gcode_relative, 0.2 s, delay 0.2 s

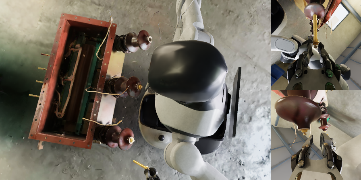R 163 -70 864, 62 72 -32, -73 38 -57, 24. L 90 376 954, 53 -75 -40, 68 9 73, 16. Camera 198 162 2134, 3 -17 -99, -98 -18 0

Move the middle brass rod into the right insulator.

T1 G91 G1 X6.4 Y-2.2 Z6.0 A-0.5 B-1.0 C-1.5 S22.8
T2 G91 G1 X0.0 Y0.0 Z0.0 A0.0 B0.0 C0.0 S0.0
